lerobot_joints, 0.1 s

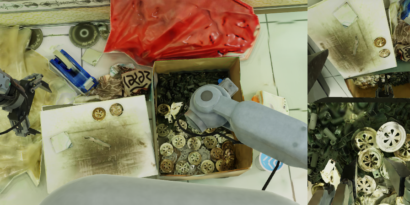R joints -27 59 -54 86 133 15 60, 356 -88 37, 12 2 -99, -66 -75 -10, 38. L joints 78 -29 -30 -117 -163 -17 -82, 280 293 259, -2 -26 -96, 100 -9 0, 100. Camera 98 13 1178, 24 2 -97, 10 -100 0
{"right_j1.pos": -27.4, "right_j2.pos": 59.2, "right_j3.pos": -53.7, "right_j4.pos": 85.9, "right_j5.pos": 132.7, "right_j6.pos": 15.4, "right_j7.pos": 60.5, "right_grip.pos": 38, "left_j1.pos": 78.3, "left_j2.pos": -29.1, "left_j3.pos": -29.8, "left_j4.pos": -116.7, "left_j5.pos": -163.1, "left_j6.pos": -17.1, "left_j7.pos": -81.9, "left_grip.pos": 99}

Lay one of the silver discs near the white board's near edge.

{"right_j1.pos": -27.3, "right_j2.pos": 58.7, "right_j3.pos": -53.6, "right_j4.pos": 86.6, "right_j5.pos": 132.8, "right_j6.pos": 15.4, "right_j7.pos": 60.6, "right_grip.pos": 30, "left_j1.pos": 78.3, "left_j2.pos": -29.1, "left_j3.pos": -29.8, "left_j4.pos": -116.7, "left_j5.pos": -163.1, "left_j6.pos": -17.1, "left_j7.pos": -81.9, "left_grip.pos": 99}
